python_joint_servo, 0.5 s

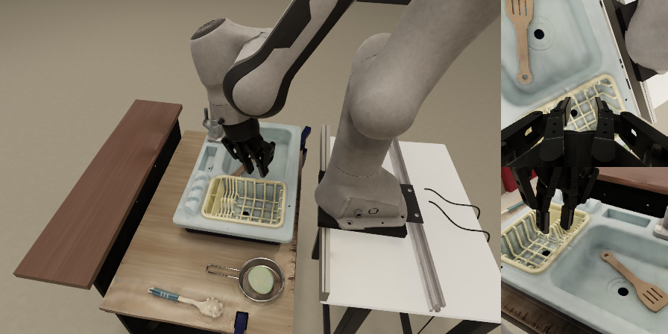R joints -6 -25 13 -174 12 132 65, 222 28 141, -28 3 -96, -88 40 27, 32. Camera 156 559 688, 10 -69 -71, -99 -16 1
arm.servo_j([-0.098, -0.443, 0.227, -3.033, 0.202, 2.306, 1.137])
arm.gripper.move(0.032)

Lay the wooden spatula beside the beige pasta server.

arm.servo_j([-0.261, -0.341, 0.038, -3.039, 0.140, 2.477, 0.871])
